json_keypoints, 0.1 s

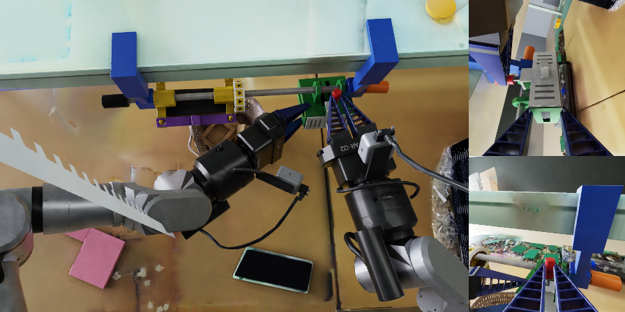R 492 -174 366, 96 26 -1, 26 -96 4, 13. L 489 -131 302, 56 -82 -12, -26 -3 -97, 38. Camera 253 2 924, 24 0 -97, 0 -100 0
{"right": {"points": [376.6, -205.7, 367.5, 487.9, -158.0, 365.8, 496.7, -190.2, 367.0]}, "left": {"points": [422.2, -32.7, 316.8, 481.6, -132.2, 274.1, 496.6, -130.3, 330.1]}}

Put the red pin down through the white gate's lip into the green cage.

{"right": {"points": [375.8, -209.1, 361.4, 487.4, -164.0, 359.7, 493.4, -183.1, 360.2]}, "left": {"points": [422.0, -32.9, 316.7, 482.3, -132.3, 277.4, 495.5, -130.6, 326.9]}}
